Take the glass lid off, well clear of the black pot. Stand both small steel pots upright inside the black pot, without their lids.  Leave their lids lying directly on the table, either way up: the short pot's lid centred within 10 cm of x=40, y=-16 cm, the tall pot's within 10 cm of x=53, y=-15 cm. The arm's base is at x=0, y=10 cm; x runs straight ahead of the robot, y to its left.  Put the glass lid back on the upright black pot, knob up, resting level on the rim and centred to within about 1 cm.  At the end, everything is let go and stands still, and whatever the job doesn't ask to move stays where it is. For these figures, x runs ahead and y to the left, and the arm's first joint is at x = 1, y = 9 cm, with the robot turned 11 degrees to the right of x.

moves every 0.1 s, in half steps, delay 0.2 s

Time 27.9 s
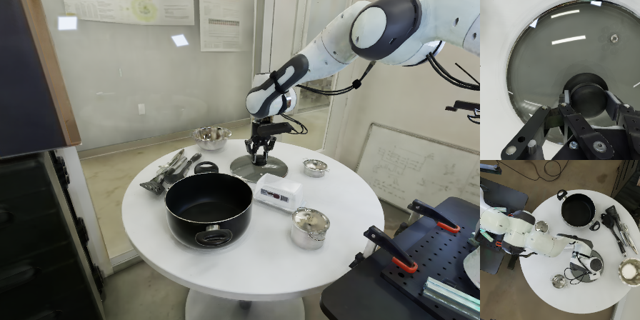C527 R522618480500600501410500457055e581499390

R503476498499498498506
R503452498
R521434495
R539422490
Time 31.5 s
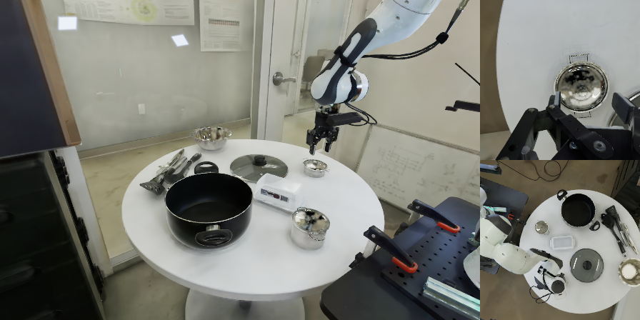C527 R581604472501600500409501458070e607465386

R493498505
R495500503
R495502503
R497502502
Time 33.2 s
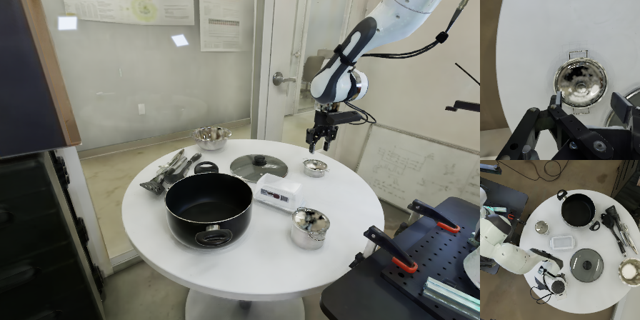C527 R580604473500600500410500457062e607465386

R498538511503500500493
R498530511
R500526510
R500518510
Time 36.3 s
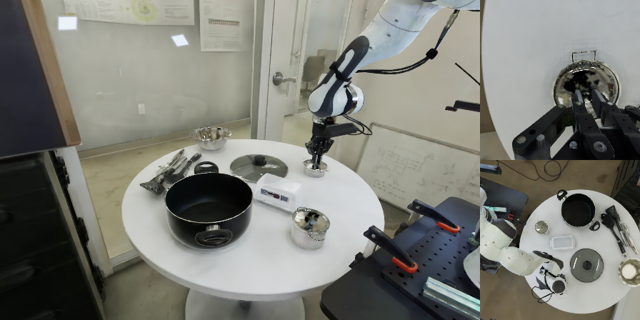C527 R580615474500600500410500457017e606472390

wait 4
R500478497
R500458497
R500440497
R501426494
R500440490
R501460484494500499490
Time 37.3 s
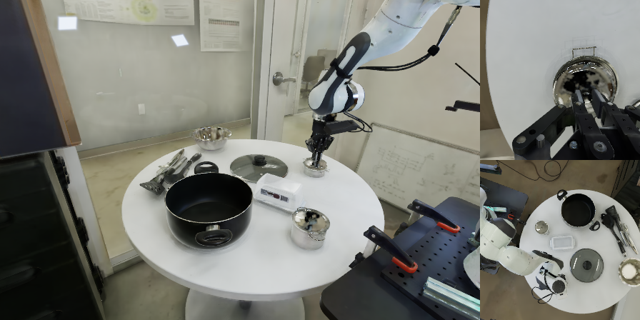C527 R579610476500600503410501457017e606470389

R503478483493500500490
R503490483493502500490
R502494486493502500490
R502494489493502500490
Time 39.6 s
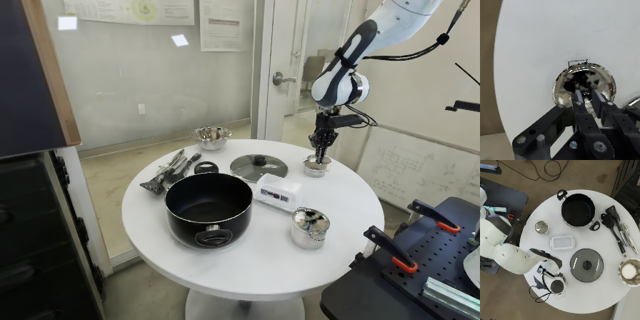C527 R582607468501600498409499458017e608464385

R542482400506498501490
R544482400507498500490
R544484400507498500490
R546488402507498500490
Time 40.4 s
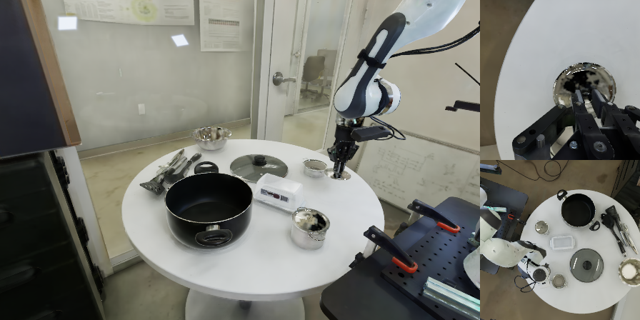C527 R592609441499600497409498458017e611453378

R521530471507498500490
R511534487507498500490
R506536498507498500490
R504538502507498500490
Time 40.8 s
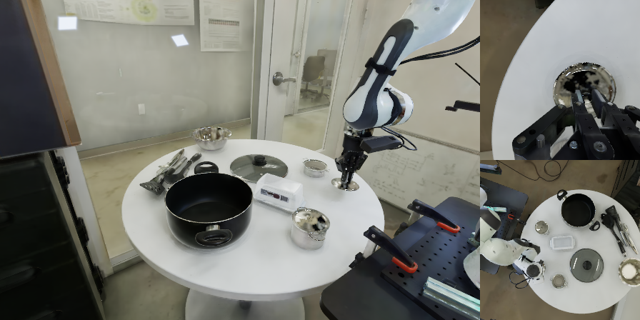C527 R595614434499600497409498458017e612454378

R503530505508498497490
R503528508508496497490
R503524510508498497490
R502524513506498498490
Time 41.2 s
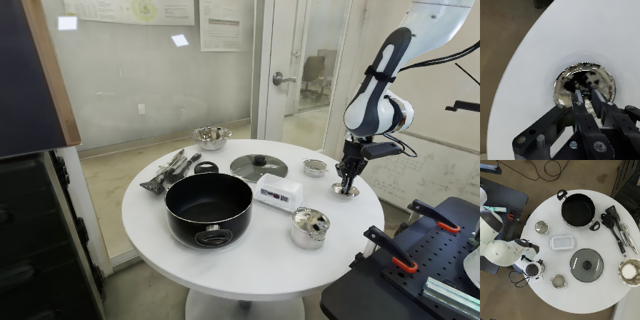C527 R596618433499600497409498458017e611456380

R502524516506498498490
R502524516507498500490
R502526516509498499490
R503522515509498499490
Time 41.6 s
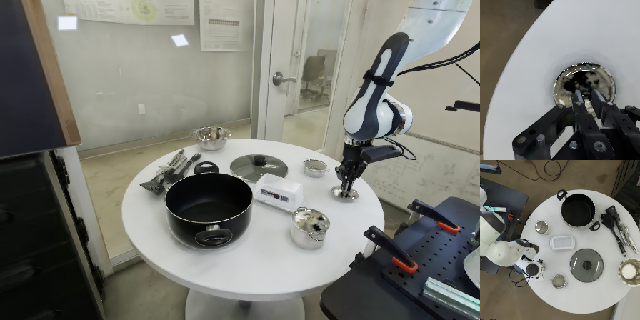C527 R596620432499600497410498457017e611458381

R503516515506498498490
R502510516506500498490
R502506516506500498490
R502506513506500498490
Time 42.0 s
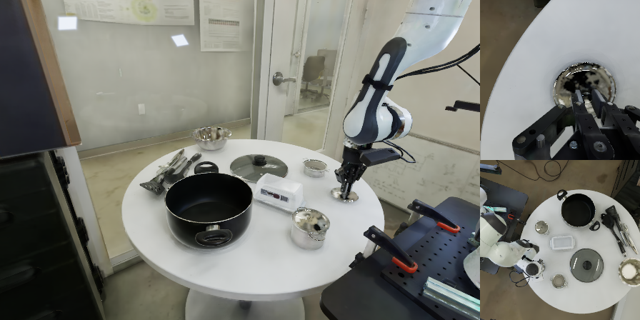C527 R596622433499600497410498457017e610459383

R501506512506500498490
R501506509
R500506507
R498504504
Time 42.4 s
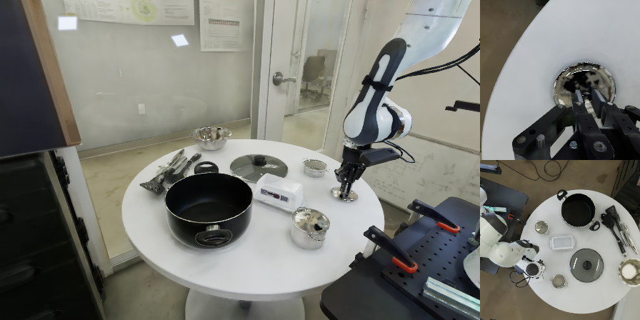C527 R596622434500600499410499457017e610460383

hold
hold
hold
hold
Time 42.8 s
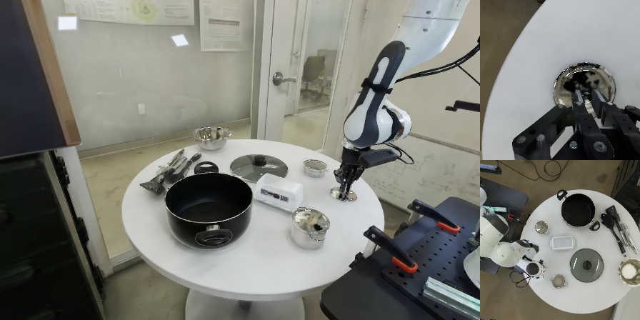C527 R596623434500600500410500457017e609461384

hold
R502498499500498500518
R502498499500498500518
R502496499500500500518
R502496499500500500509
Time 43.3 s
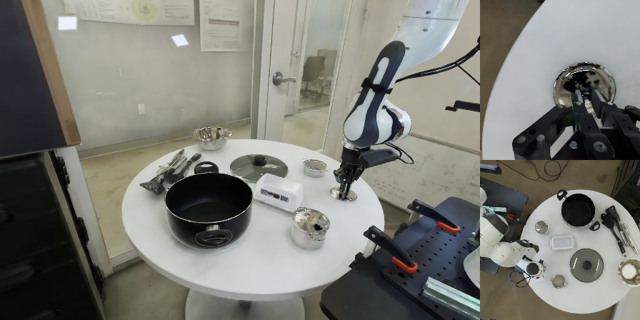C527 R596623435500600500410500457026e609461384

R497474495500506500500
R493452490500512500500
R476436470500524500500
R462428446497532500500
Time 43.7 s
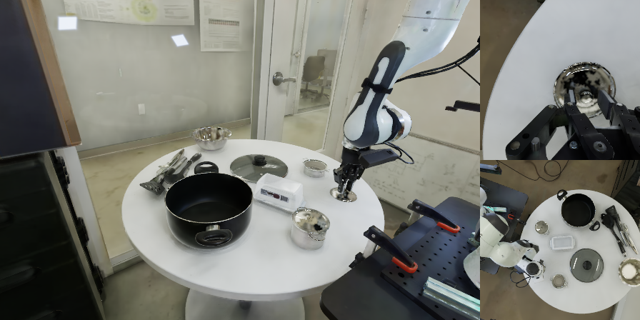C527 R596623435500600500409500458035e609460383

R451430420496540501500
R446436406494542499500
R447444400494544499500
R450448401494546499500
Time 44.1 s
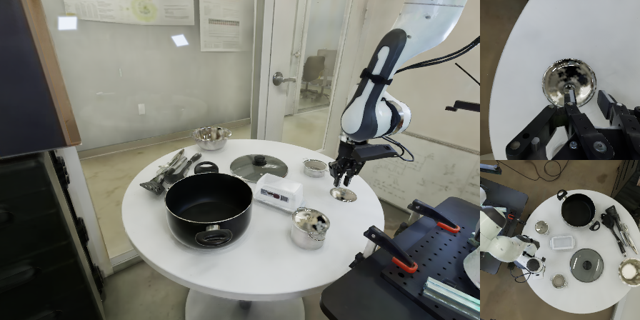C527 R588615430499600502403500475035e605454377

R451452403496546498500
R450456405497546500500
R451458407497546500500
R450460408497546500500
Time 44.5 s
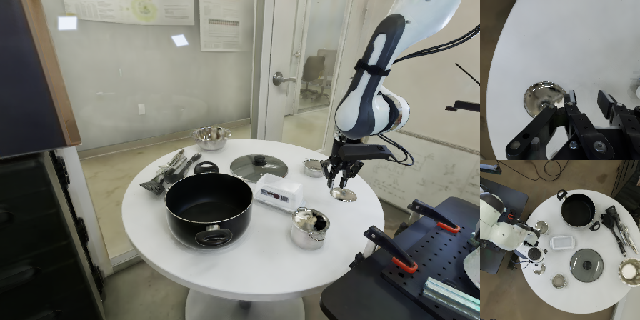C527 R580611420500600501400500494035e600449369

R451460410497546500500
R451460410498548501500
R451460410498548501500
R452460411498546501500
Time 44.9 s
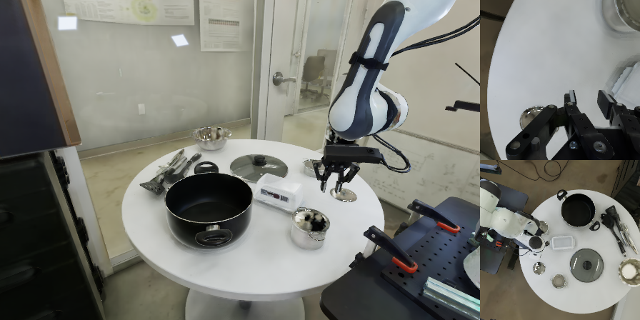C527 R569607407500600501402500519035e593444360

R452460411497546500500
R453462413497546500500
R472470432497534500500
R477472436496530501500
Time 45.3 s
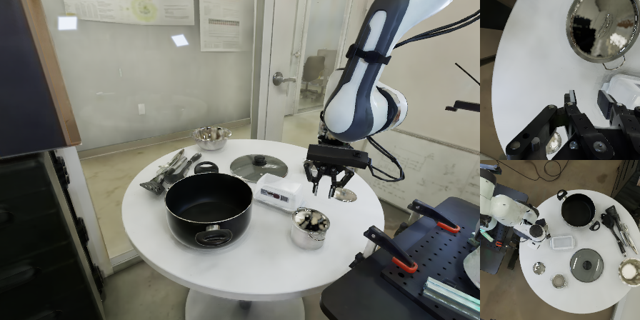C527 R560603396500600502408499540035e590441351

R483474441494530499500
R484474446494528499500
R484476446494526499500
R486478449493522500500
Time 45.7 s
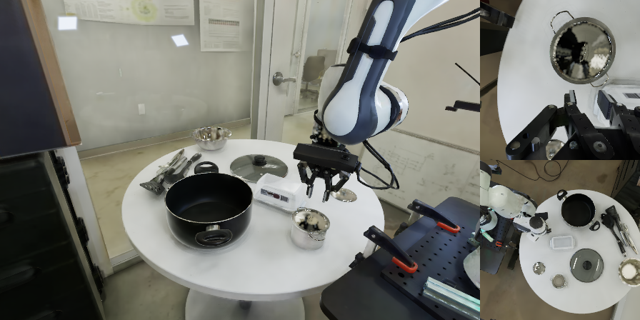C527 R555601390500600503415498553035e588439345

R492480454493518500500
R497482461493516500500
R501484467494512499500
R501484467493512497500
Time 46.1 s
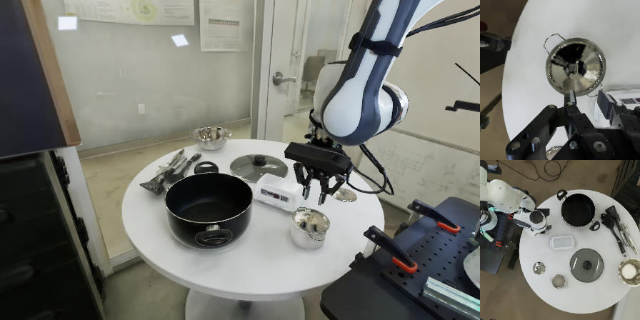C527 R551600385499600503420498560035e588438342

R501484467493510497500
R499484467493510497500
R500484468494508499500
R505486472494506499500
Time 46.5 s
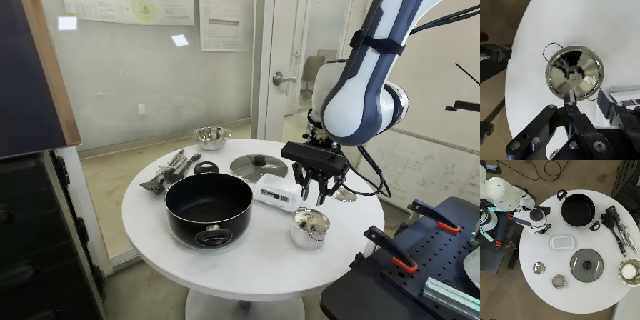C527 R550599383500600503423498563035e588438341

R508486477494504499500
R511488480493502497500
R512488482493502497500
R512488482493502497500
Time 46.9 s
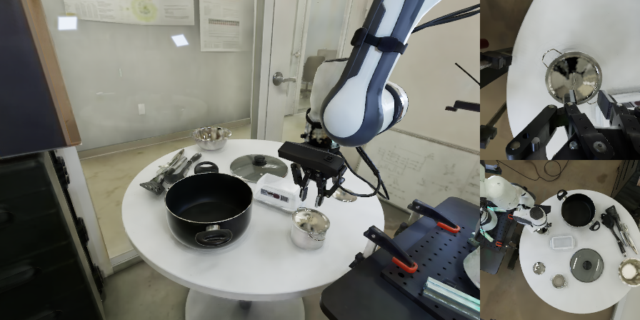C527 R549599382499600503424498565035e588437340

R512488482494502499500
R508490484
R506492488
R504494492
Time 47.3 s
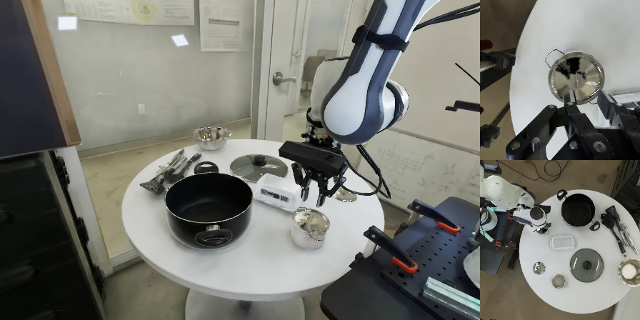C527 R549598381500600501424499565035e589437339

hold
hold
hold
R498504501
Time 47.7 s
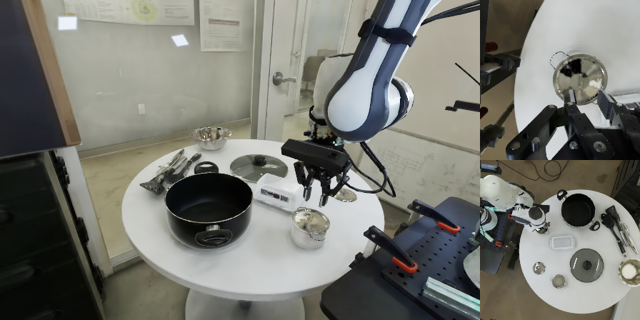C527 R550597379500600500424500565035e591436338

R498504501
R498504501
R498504501
R498504501
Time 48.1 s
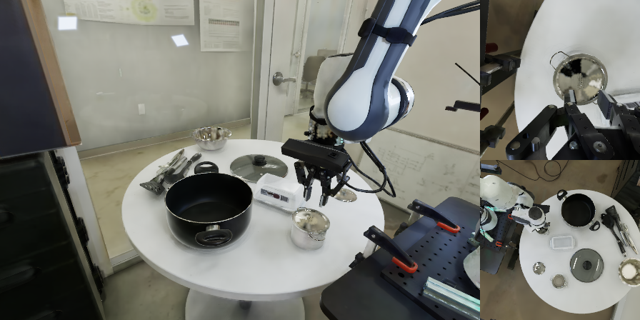C527 R550597379500600500425500566035e591436338

R498504501
R500504503
R498520501
R499536498
R497536500
R496542505
R495540511
R493538515
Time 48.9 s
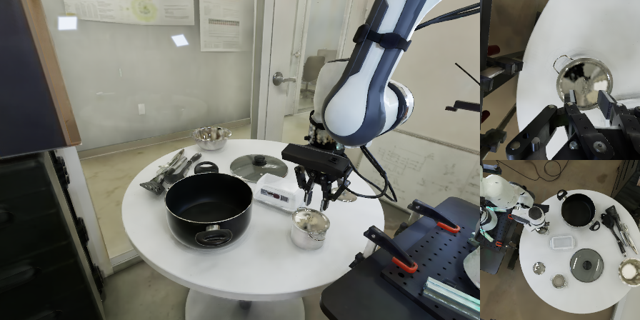C527 R551600377501600499424501566035e588437339

R492536516
R492532516
R492530516
R490524514
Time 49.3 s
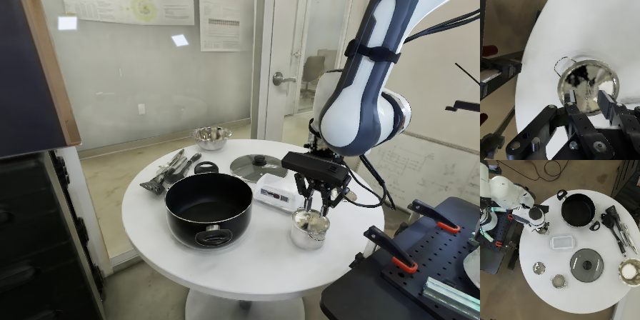C527 R551604377501600499424501565035e584440342

R490524514
R490524514
R490520514
R492516513
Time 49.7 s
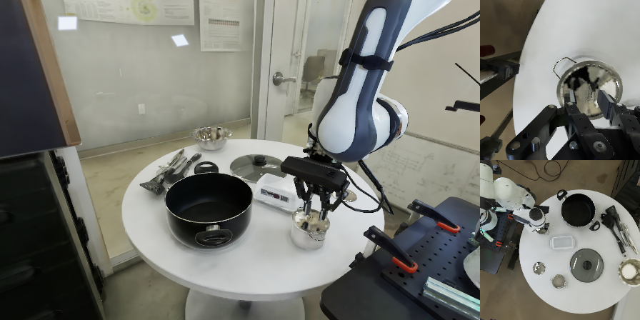C527 R551607377501600499424501565035e582442344

R492510513
R491508511
R491506511
R491506511
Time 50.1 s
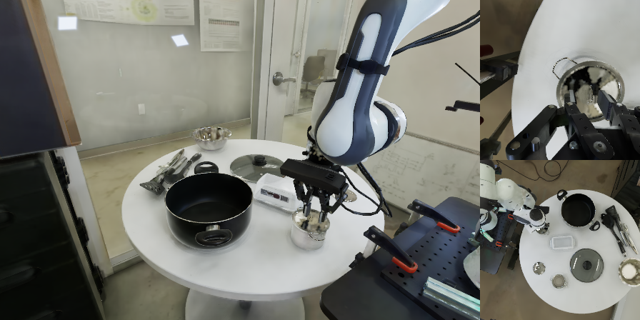C527 R551608377501600499424502565035e581443345

R493506510
R496506508
R498504504
hold
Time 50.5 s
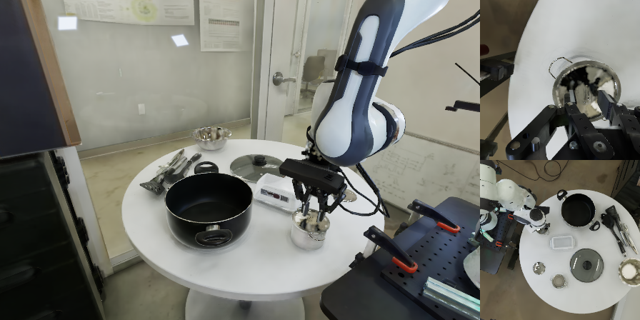C527 R550608379500600500424500565035e581443346

hold
hold
hold
R500498500500500500465
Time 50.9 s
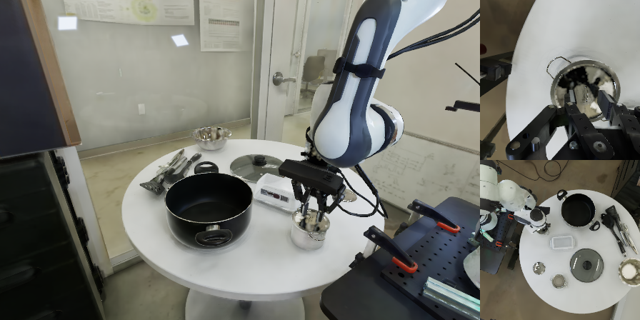C527 R550609379500600500424500565035e580444347

R500498500500500500465
R500498500500500500468
R500498500500500500479
R500498500500500500489
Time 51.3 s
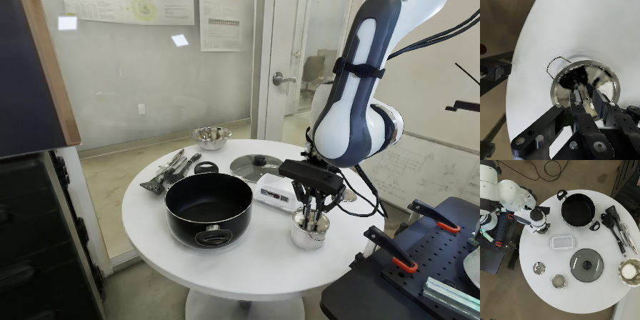C527 R550609379500600500424500565011e580444347

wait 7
R502478499
R502458499
R502438499
R504426492
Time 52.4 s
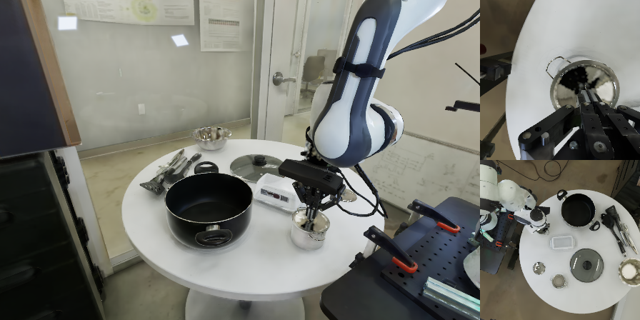C527 R550608380500600501424499565002e581443345

R507438485
R511456480
R515476480
R516488481495502496498
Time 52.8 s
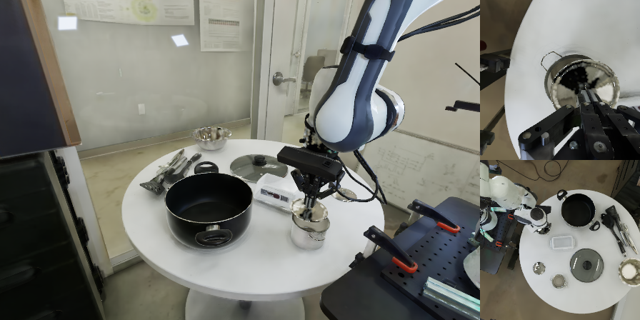C527 R548601381499600502424498565002e585439341

R516494484495502496498
R511494487
R505494494
R502496496
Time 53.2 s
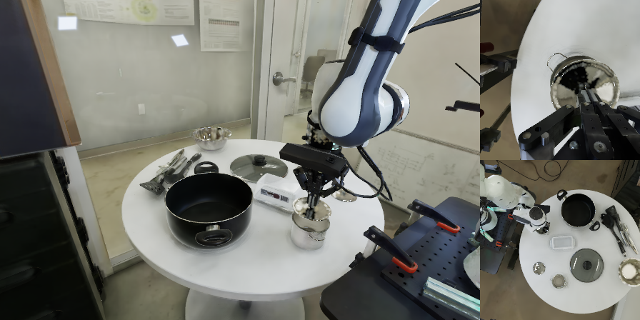C527 R550599380500600500424500565002e588437339

hold
hold
hold
hold
